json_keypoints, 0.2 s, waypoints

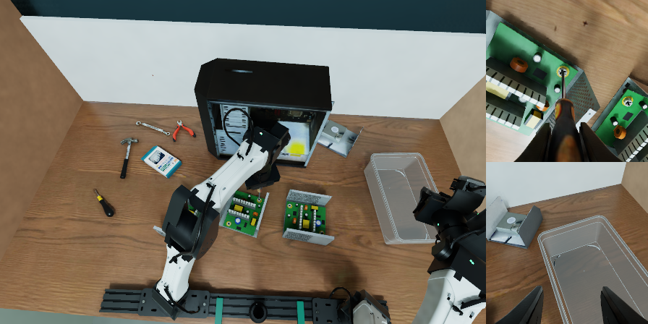R 274 -408 286, 85 -23 -47, -28 -96 -5, 39. L 342 17 140, 2 -3 -100, 33 -94 3, 19. Camera 6 48 870, 50 3 -87, 6 -100 0
{"right": {"points": [171.4, -381.1, 342.3, 282.1, -380.4, 287.6, 265.5, -436.5, 284.5]}, "left": {"points": [339.0, 20.2, 259.9, 348.0, -1.8, 140.7, 335.2, 35.3, 139.3]}}

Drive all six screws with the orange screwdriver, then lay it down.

{"right": {"points": [171.4, -381.0, 342.3, 282.3, -380.0, 287.6, 265.4, -436.8, 284.5]}, "left": {"points": [335.3, 18.8, 255.8, 335.2, 6.7, 136.0, 339.8, 26.2, 135.7]}}
